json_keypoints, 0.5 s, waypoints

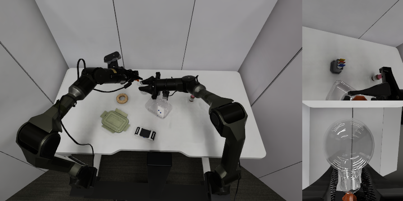R 369 55 242, 12 96 -26, -99 11 -6, 26. L 371 90 307, 58 -51 -64, -18 -84 51, 20. Camera -162 -14 910, 56 3 -83, 5 -100 0
{"right": {"points": [354.4, -59.6, 273.8, 391.7, 52.8, 243.7, 345.9, 57.9, 241.2]}, "left": {"points": [301.4, 151.1, 383.8, 367.1, 73.2, 317.3, 374.1, 106.9, 296.9]}}

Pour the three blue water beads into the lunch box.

{"right": {"points": [355.3, -59.7, 274.2, 386.0, 53.5, 243.9, 353.4, 57.1, 242.1]}, "left": {"points": [301.9, 149.0, 378.8, 368.2, 76.6, 308.4, 373.1, 99.6, 294.7]}}
